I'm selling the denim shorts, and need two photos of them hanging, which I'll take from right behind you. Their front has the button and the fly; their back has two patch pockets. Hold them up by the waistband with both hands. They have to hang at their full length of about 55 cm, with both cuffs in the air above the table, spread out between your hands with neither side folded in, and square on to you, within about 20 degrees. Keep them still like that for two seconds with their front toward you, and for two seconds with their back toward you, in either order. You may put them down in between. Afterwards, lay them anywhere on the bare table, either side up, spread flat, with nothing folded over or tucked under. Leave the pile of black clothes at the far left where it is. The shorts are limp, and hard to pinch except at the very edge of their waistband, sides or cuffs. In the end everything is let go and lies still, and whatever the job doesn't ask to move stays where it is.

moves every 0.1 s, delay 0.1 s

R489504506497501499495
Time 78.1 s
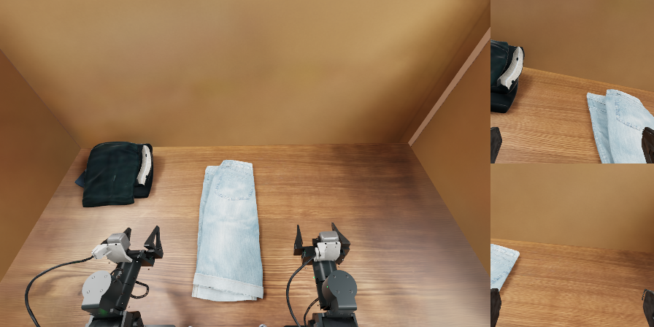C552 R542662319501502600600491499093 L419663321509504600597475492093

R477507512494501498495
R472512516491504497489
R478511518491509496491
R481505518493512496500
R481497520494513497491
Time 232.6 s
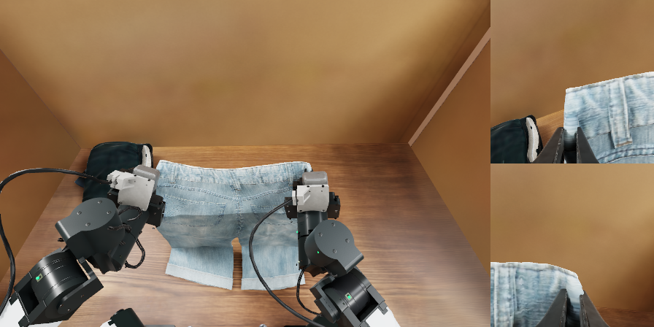C552 R529607326511491599597479487009 L444608326514518597594530481009

hold
R502511508500500502492 L499512508
R503524516 L497525516
R501524515 L499526514
R500523524 L499525522498501502492
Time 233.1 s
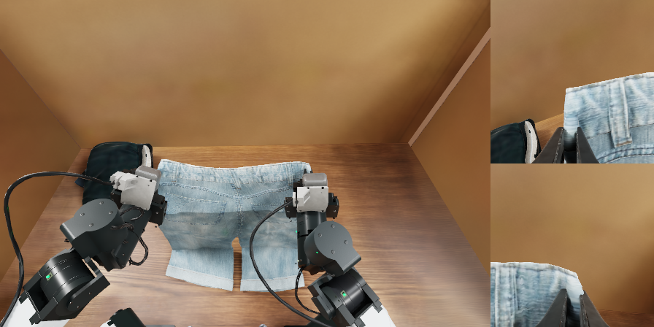C552 R529612329511490599597480487009 L444613329515517598593530481009

R500518531 L498519530
R500522539 L497523537
R500525543495500500492 L498525542496500502492
R501520544495500500492 L498520543495500501492
R500517546496499500492 L499520544495500501492
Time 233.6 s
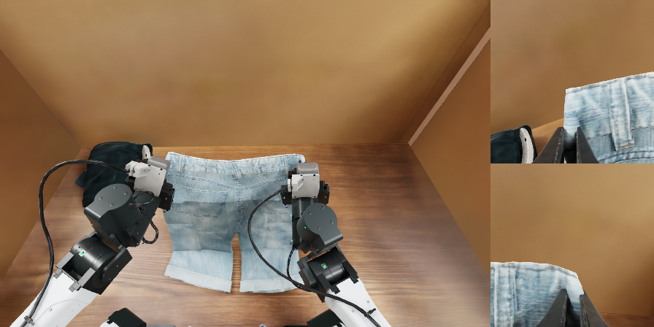C552 R529617343512489599597481486009 L444619343515515598593530481009

R500512534496499500492 L498512531496500500492
R500514534495499500492 L498514531495500500492
R499515538495499500492 L497516535495500500492
R499519546494499500492 L497520543494500500492
R499516534494498500492 L497518531494500499492
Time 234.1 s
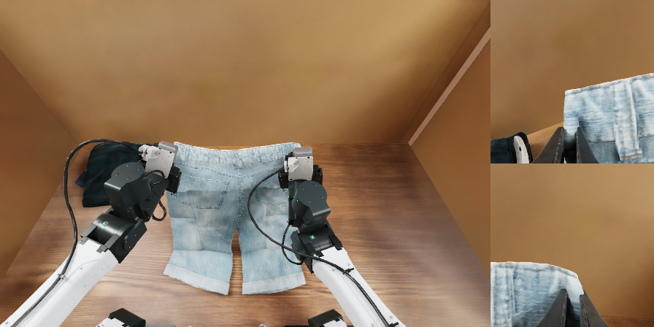C552 R530621357512491599597481486009 L445622358515517597593531481009

R499520532494498500492 L497522530493500499492
R500524535493498501492 L498525532493500499492
R500530543491499500492 L497531540491500499492
R500525532492499500492 L498526529492500499492
R501524530493499501492 L498524527493500498492
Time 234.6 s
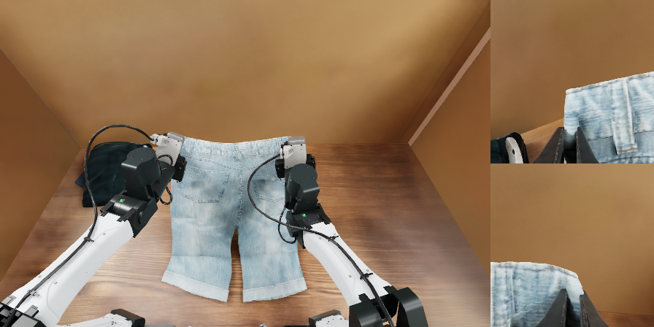C552 R529632369511500599597479489009 L444632370513526596593531479009

R502519531495499502492 L498520528494500497492
R503521537495500502492 L497522534494500496492
R502512528497500502492 L497513527497500497492
R502512528496500502492 L497513526496500497492
R503514530496500502492 L498514529496500496492
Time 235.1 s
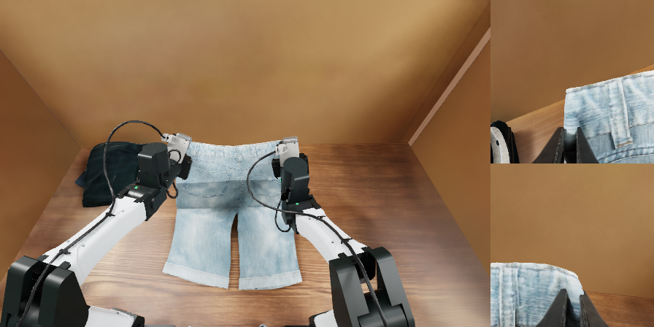C552 R529643378511509599597478491009 L444643379512535593593530476009

R503522535494500502492 L498521533494500496492
R503520527495499502492 L498520525494500496492
R503521527494499502492 L498521524494500496492
R503522529493500502492 L498521526493500496492
R503528533491500502492 L498528531492500496492
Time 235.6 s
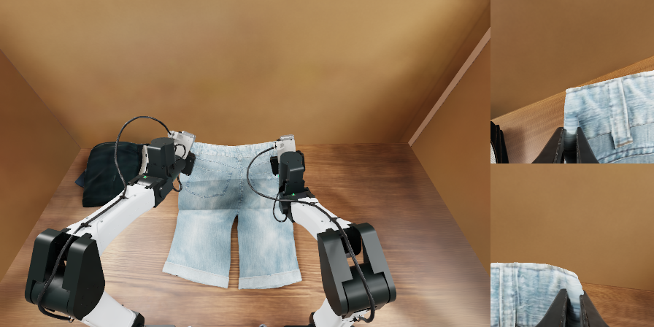C552 R529652388511517598597478493009 L444653388512543590593528474009

R503523526493500502492 L498523523493500496492
R503524525493499502492 L498524522492500496492
R503531527490499502492 L498529522490500496492
R503540530488499502492 L498539527488500496492
R503535523490499502492 L498534519490500496492
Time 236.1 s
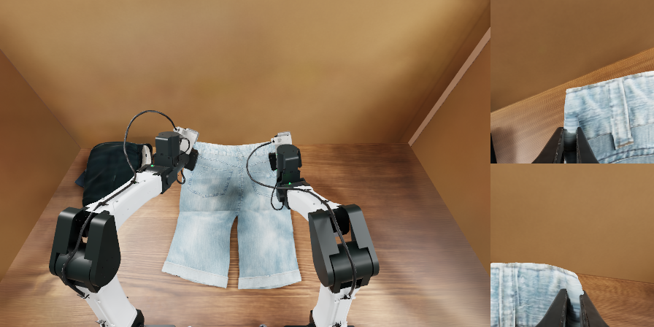C552 R529662397511527596597477495009 L444662398512551585592525472009

R503539520488499502492 L498537516488499496492
R503540522487499502492 L498538517487499496492
R503541526486500502492 L497541521486498495492
R503533520489500502492 L497533516489498495492
R503534519489499502492 L497534514489498495492
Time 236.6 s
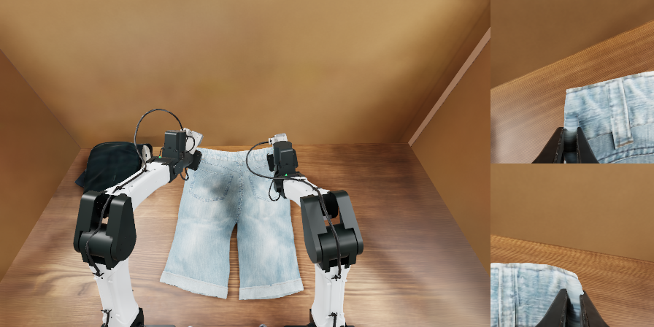C552 R528677404510543590597476500009 L444677403511565575592522468009

R504537520487499503492 L498535515487498495492
R504542522486500503492 L498539517486498494492
R503546518483499502492 L498544512483497494492
R503545514482499502492 L497543506482496494492
R504535511485499503492 L498533504485496494492
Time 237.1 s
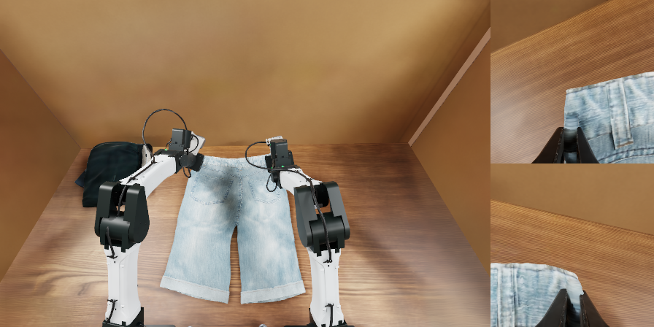C552 R527692408509561579597477506009 L443692406509580560593515466009

R504529509487500503492 L499527503488496494492
R505526507488500503492 L499523502489496494492
R505526505489500502492 L499523501489496494492
R505525504490500502492 L500523500490496494492
R506521503492501502492 L500518500493497494492
